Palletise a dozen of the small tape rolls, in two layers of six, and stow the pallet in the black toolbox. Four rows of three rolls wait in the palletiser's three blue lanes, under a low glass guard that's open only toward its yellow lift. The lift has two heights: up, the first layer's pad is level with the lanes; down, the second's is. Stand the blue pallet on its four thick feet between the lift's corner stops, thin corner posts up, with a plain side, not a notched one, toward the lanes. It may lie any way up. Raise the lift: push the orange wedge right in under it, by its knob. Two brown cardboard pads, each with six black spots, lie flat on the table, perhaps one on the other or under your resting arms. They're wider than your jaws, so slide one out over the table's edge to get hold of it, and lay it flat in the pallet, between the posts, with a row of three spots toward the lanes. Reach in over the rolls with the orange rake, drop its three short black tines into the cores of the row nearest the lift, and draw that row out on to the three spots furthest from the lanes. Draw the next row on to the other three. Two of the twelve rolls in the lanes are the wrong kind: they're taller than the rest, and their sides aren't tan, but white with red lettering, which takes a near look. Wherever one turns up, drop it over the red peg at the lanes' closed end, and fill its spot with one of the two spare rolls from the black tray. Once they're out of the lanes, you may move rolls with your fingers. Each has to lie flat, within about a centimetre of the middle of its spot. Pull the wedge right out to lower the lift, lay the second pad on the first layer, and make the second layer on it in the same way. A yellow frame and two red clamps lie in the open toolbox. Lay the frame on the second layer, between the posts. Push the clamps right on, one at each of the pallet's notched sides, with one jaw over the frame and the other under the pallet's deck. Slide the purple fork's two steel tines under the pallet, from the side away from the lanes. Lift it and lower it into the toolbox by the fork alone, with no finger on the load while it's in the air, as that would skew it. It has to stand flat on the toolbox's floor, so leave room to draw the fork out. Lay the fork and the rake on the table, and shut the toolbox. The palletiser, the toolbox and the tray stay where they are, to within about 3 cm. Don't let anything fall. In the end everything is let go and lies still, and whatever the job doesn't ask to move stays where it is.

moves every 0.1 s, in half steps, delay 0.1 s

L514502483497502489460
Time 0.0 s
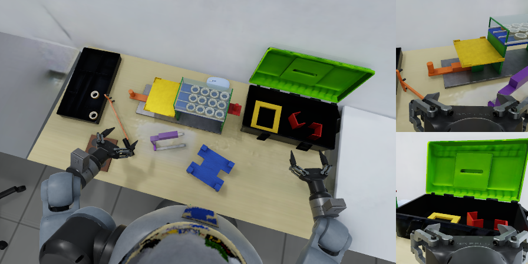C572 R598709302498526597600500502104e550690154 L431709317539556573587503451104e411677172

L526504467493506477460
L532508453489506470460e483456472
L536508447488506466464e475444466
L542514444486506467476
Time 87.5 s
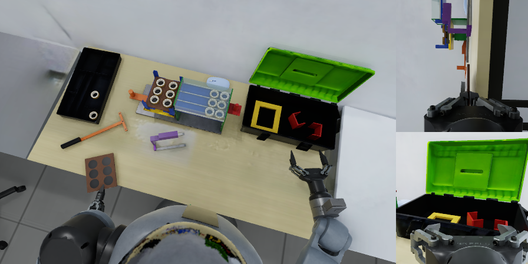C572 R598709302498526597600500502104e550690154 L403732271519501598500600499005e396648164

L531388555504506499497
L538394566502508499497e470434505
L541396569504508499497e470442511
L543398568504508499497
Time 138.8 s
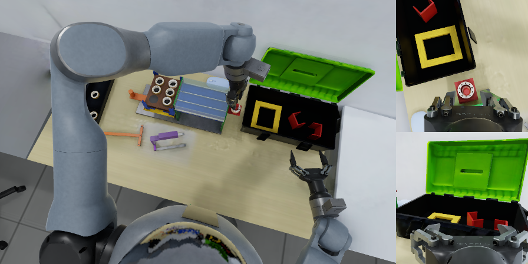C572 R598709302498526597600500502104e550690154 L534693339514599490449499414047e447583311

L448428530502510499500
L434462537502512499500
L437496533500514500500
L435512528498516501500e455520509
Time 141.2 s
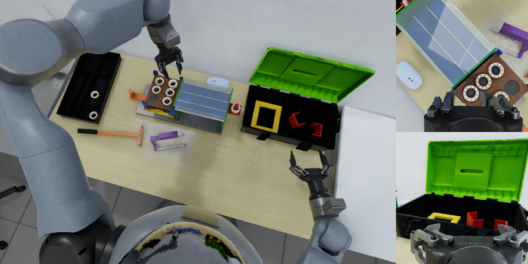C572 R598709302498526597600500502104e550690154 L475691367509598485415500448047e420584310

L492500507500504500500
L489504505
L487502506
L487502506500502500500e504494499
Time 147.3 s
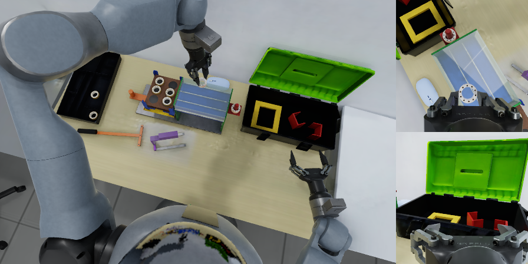C572 R598709302498526597600500502104e550690154 L503683355512599488429500429034e434574307

L546496478500492500490e511504503
L557496475500486500490e512508505
L570498462499486498490
L546498474499492498490
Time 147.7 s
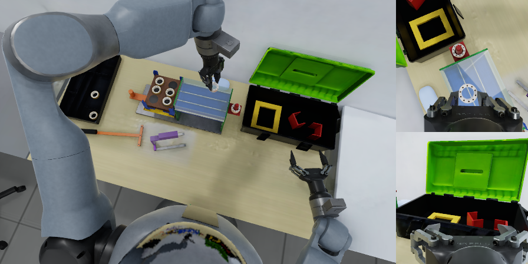C572 R598709302498526597600500502104e550690154 L514683350513599489436500423034e438574307

L545498476500492500490
L557498475500486500490
L563498467499488498490e518518511
L545498476499492498490e506522513
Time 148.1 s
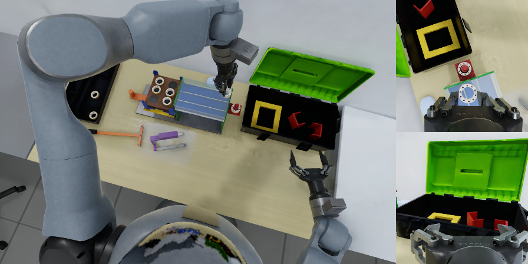C572 R598709302498526597600500502104e550690154 L525683345513599491443500418034e444574307

L532512482499494498490
L524520491
L519522486498498501490
L516516491
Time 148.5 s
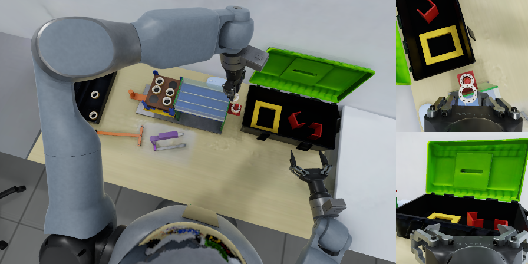C572 R598709302498526597600500502104e550690154 L531686342514599491447500415034e446578309

L515512495499496498490e500516508
L511510497e498514509
L509508495
L507506496
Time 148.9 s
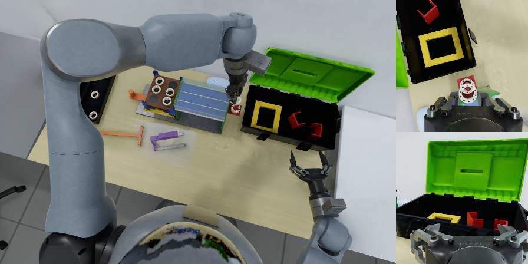C572 R598709302498526597600500502104e550690154 L533689341515599491449500414034e447580310

L509506495500498500490
L511508495
L508506493
L505500496
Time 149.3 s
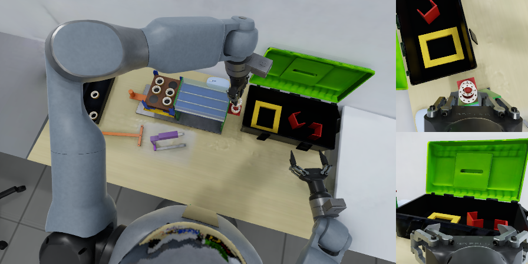C572 R598709302498526597600500502104e550690154 L534691340514599491449500414034e448581311

L504498499
L504498499
L504498499
L504496499
L502496499
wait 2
L502508499
L502514499
L499514498
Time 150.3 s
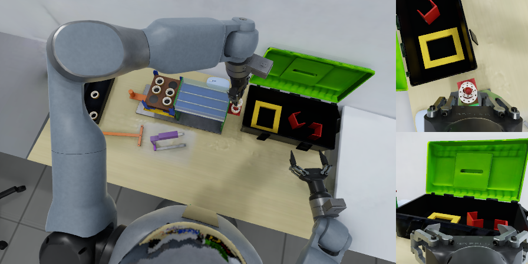C572 R598709302498526597600500502104e550690154 L535692340515599491450500414034e448582311

L499512498
L499514498
L499514498
L500514500
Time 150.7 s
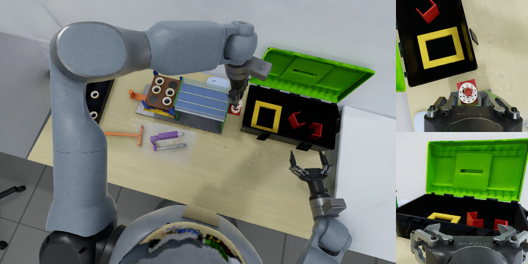C572 R598709302498526597600500502104e550690154 L535694340515599491450500414034e448583312

L500514500
L498512501
L498506501
hold
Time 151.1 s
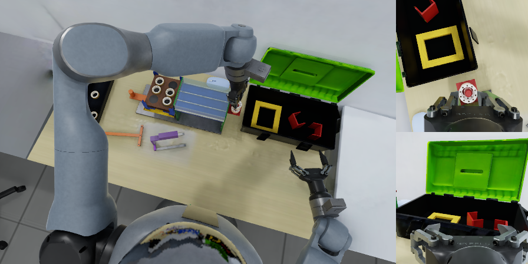C572 R598709302498526597600500502104e550690154 L535696339515599491450500414034e449584312

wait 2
L500500500500500500514
L500500500500500500514
L500500500500500500512
L500500500500500500505
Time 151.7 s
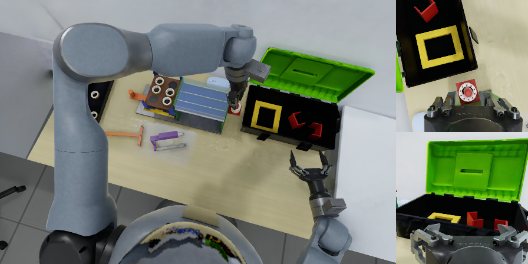C572 R598709302498526597600500502104e550690154 L535696339515599491450500414045e449584312

hold
hold
hold
L497480503
L493458504
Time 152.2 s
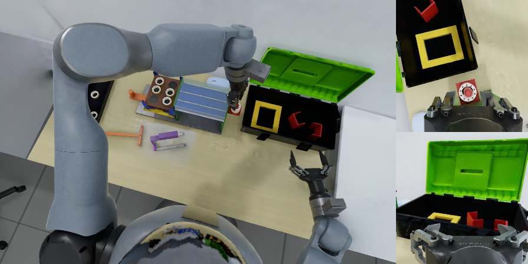C572 R598709302498526597600500502104e550690154 L535696339514599491449499414047e448583312

L475426514502498499500
L459410516501496498500
L443440517501494498500
L434482516500494500500
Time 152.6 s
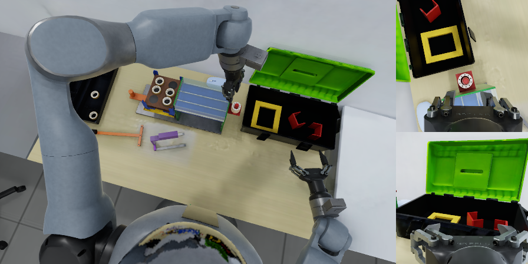C572 R598709302498526597600500502104e550690154 L528683342515598492451500413047e442577309

L426502510499494502500
L450498507
L452496508500496500500
L440498509500494500500
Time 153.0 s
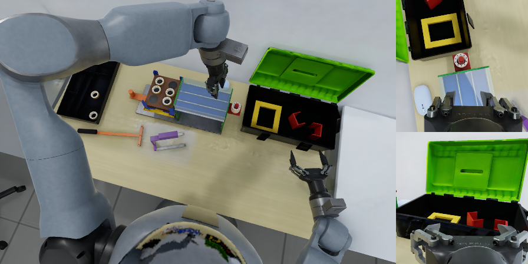C572 R598709302498526597600500502104e550690154 L516682344515599492455500411047e431575307

L427498515500492500500
L452498508
L452498508500496500500e474484483
L438496510500494500500e464482477
